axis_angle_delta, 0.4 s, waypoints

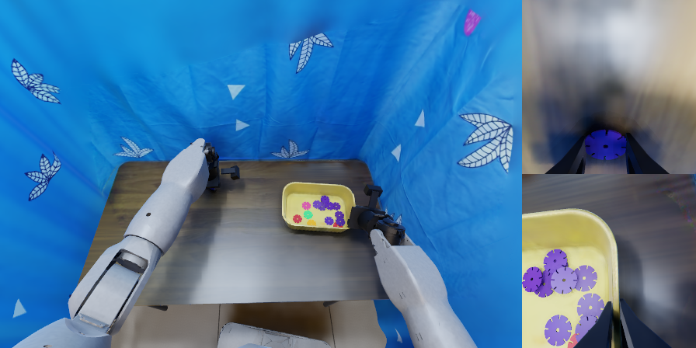R 552 -174 60, 65 17 -74, 9 -99 -14, 6. L 583 327 12, 0 1 -100, -97 -25 0, 30. Base. Head 10 58. Camera 147 69 844, 53 9 -84, 18 -98 0

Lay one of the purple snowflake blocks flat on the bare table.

right rotation: -0.28 -0.70 -0.65 0.1; gripper: 0.3
left position: -0.1 -0.2 0.3; rotation: -0.46 0.86 -0.24 0.6; gripper: 2.5
base: 0.0 0.0 0.0
